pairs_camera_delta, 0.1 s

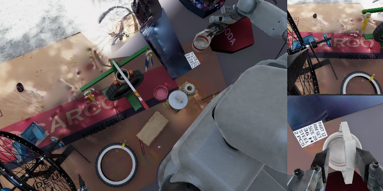R 380 -376 1306, -40 21 89, -9 -98 19, 38. L -283 309 794, -36 -55 75, 90 -43 12, 101. Camera 1365, 0 -25 -97

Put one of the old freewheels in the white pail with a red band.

R: position x=+2 y=+41 z=+3 rotation rx=+7.3 ry=-0.1 rz=-0.1 grip=-2
